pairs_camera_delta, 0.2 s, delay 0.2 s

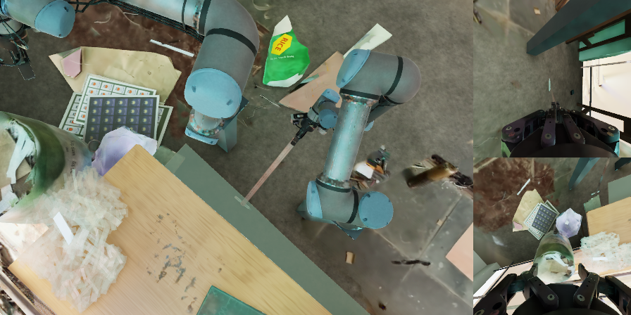R -590 -256 839, -36 31 88, 48 87 -11, 88. L 286 -75 1525, -43 64 64, -47 45 -76, 4. Camera 1968, 0 -17 -99

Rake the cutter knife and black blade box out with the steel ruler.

R: position x=+0 y=+0 z=+0 grip=-1 | L: position x=+22 y=-29 z=-12 rotation rx=+1.9 ry=+1.8 rz=-0.6 grip=-4
